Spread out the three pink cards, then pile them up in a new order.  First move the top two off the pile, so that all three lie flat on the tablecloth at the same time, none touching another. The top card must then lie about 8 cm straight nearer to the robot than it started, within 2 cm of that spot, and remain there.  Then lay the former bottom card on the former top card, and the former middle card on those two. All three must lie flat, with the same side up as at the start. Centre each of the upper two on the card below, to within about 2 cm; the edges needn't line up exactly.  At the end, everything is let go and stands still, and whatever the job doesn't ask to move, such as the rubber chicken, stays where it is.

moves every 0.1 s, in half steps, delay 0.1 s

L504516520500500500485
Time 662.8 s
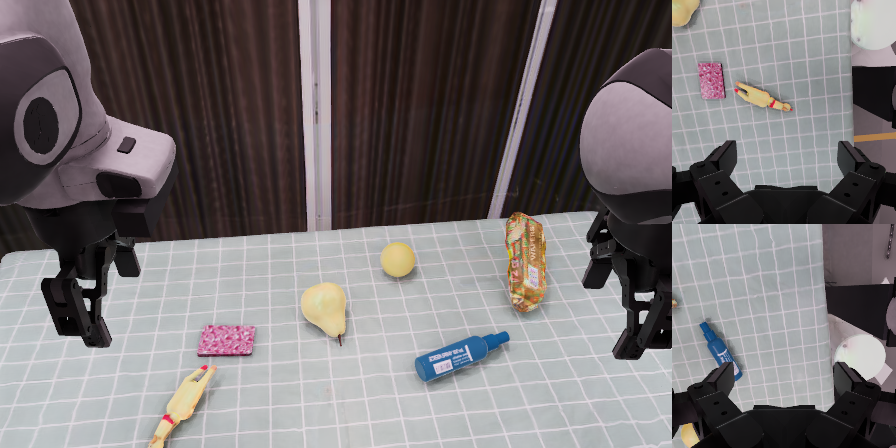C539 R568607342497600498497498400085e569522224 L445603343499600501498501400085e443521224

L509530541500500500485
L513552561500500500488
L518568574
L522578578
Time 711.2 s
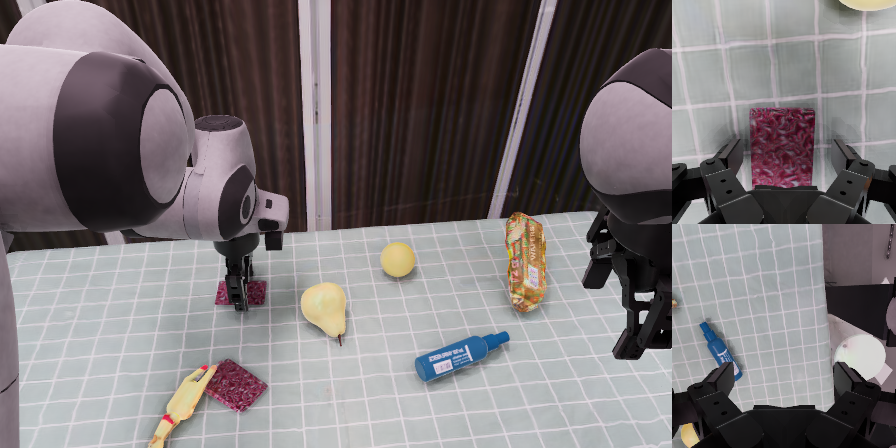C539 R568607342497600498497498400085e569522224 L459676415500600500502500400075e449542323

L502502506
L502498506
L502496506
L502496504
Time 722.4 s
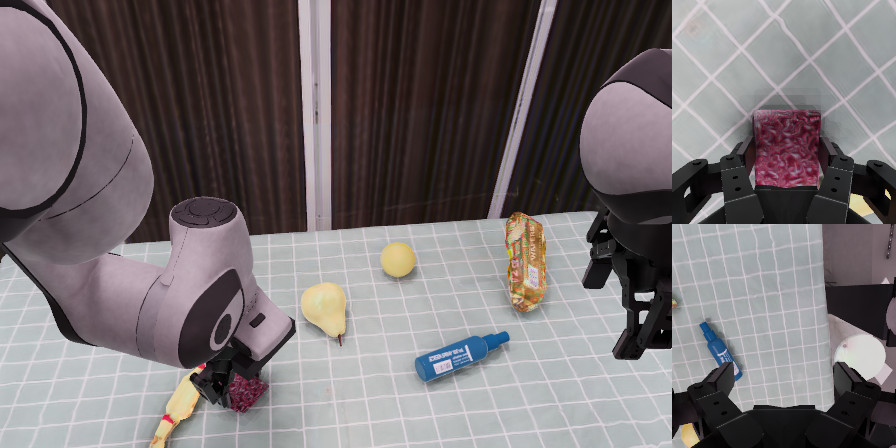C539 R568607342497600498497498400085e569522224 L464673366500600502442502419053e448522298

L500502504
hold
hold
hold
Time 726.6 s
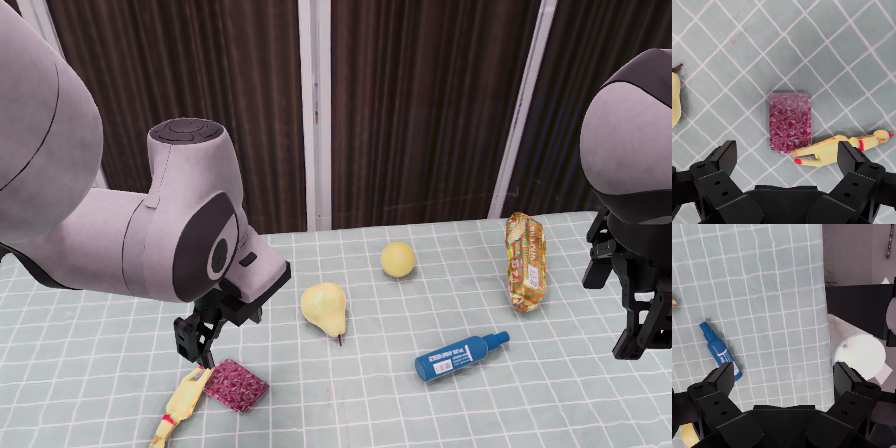C539 R568607342497600498497498400085e569522224 L464649366500600503442502418085e448514275

hold
hold
hold
hold
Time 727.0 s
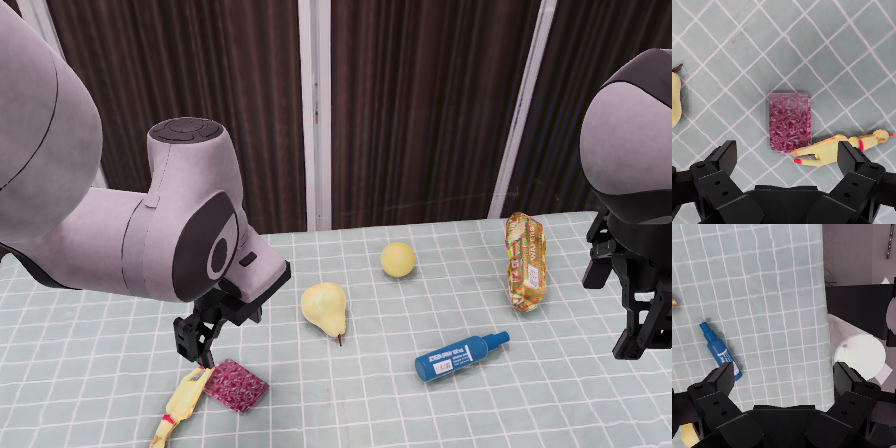C539 R568607342497600498497498400085e569522224 L464648366500600503442502418085e448514275

hold
hold
hold
hold
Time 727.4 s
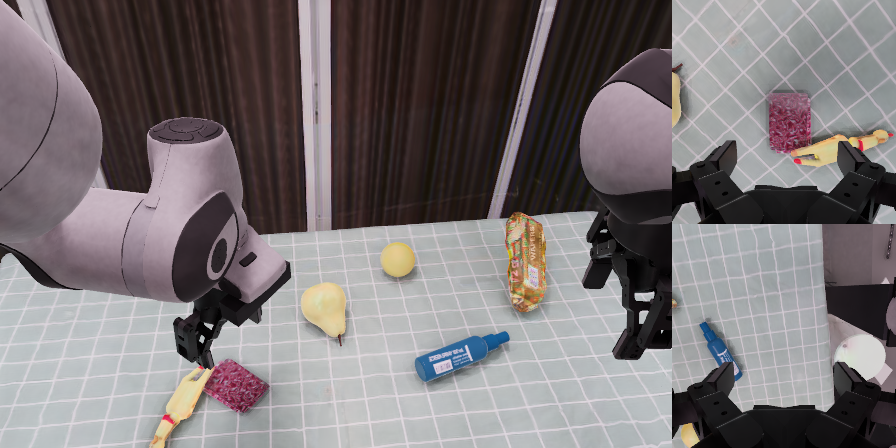C539 R568607342497600498497498400085e569522224 L464648366500600503442502418085e448514275

done
